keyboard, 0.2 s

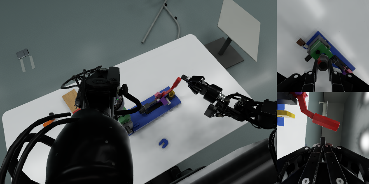R 204 707 424, -78 9 62, -11 -99 1, 0. L -73 639 243, 5 98 17, 20 -18 96, 25. Camera 847, 0 89 45, 100 0 0

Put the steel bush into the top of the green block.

L> d1 f3 i1 x25
